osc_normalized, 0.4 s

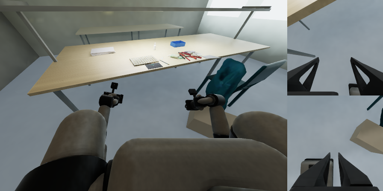R 451 -267 -58, 50 1 -87, 1 -100 0, 22. L 533 291 -45, 74 12 -66, -3 -98 -21, 89. Base. Camera 64 63 455, 70 0 -72, 0 -100 1

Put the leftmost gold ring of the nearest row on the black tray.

[0.000, -0.001, 0.267, 0.002, -0.013, 0.006, 0.49, -0.004, 0.005, 0.282, 0.006, 0.000, 0.004, -0.98, 0.000, 0.000, 0.000]
